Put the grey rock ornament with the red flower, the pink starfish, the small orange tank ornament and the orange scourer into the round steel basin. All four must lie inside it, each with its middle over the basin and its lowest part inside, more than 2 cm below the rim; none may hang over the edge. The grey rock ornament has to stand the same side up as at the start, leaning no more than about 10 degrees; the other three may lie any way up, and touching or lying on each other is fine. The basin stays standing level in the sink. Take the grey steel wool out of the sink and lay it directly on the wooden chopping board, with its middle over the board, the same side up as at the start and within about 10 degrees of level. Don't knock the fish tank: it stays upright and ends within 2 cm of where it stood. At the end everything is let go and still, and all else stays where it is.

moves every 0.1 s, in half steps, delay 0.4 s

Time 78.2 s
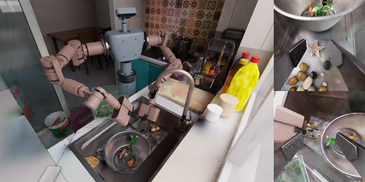C534 R500668406552584516477532408076e391590416 L511706422470577444415505553050e580612515

hold
L498510495498500499495
L495520488496502500495
L493524487496504500495
L494524485496504498495
L494518490496502498495
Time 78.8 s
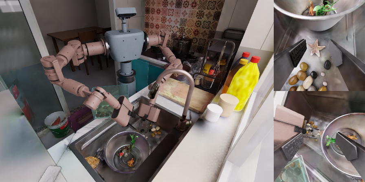C534 R500668406552584516477532408076e391590416 L511706421470577444415505552048e579613516

L493516492498502499495
L494520490498504499495
L494518490496502498495
L496516491496502498495
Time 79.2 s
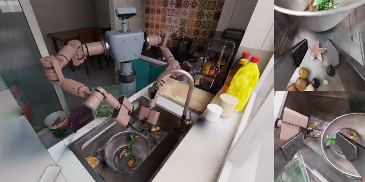C534 R500668406552584516477532408076e391590416 L510711418469575442417508555041e574617516

L495516493498502499495
L495514493498502499495
L496510495
L497510496
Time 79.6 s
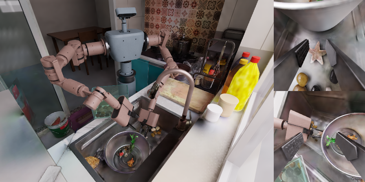C534 R500668406552584516477532408076e391590416 L509715416469574441418511556035e570618516

L498510495
L497510496
L497508496e486510504
L497508496
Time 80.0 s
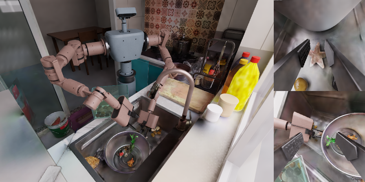C534 R500668406552584516477532408076e391590416 L509717414469574441419511557033e566619516

L496508498
L498508499
L498506499
L496506498
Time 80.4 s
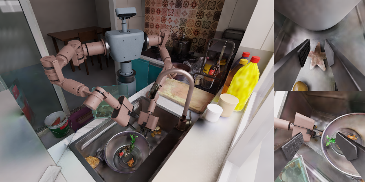C534 R500668406552584516477532408076e391590416 L509719414469574440419512557033e563620516

L497504496
L498504499
L498504499
L498506499
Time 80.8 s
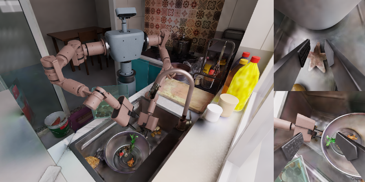C534 R500668406552584516477532408076e391590416 L508720413469574440419512557033e561621516

L498506499
L498504499
L498504499
L498504499
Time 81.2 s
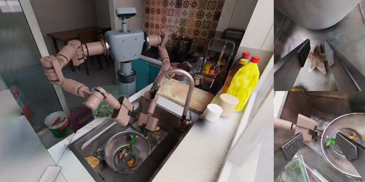C534 R500668406552584516477532408076e391590416 L508721413469574440419512557033e559622516

L496506498
L498506499
L497504501
hold
